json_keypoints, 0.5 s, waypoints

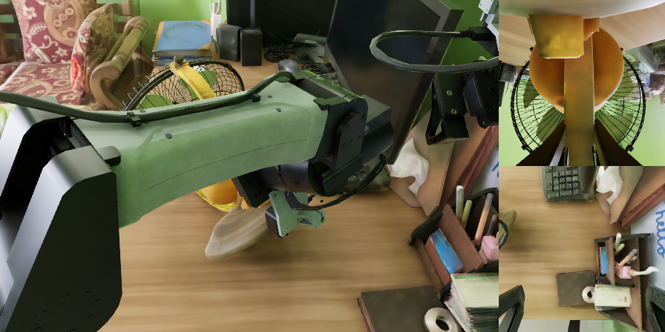R 277 -271 305, 45 2 -89, 1 -100 -2, 98. L 356 -3 198, 68 49 -55, -63 77 -10, 21. Camera -53 -11 560, 74 -1 -67, -2 -100 -1
{"right": {"points": [222.7, -273.4, 412.2, 276.7, -212.1, 306.3, 277.4, -330.2, 304.2]}, "left": {"points": [274.4, -61.2, 263.6, 343.2, 13.0, 195.9, 369.2, -18.9, 200.1]}}

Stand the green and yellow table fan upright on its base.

{"left": {"points": [242.5, -67.0, 247.6, 327.4, -4.2, 189.7, 338.5, -20.8, 191.4]}}
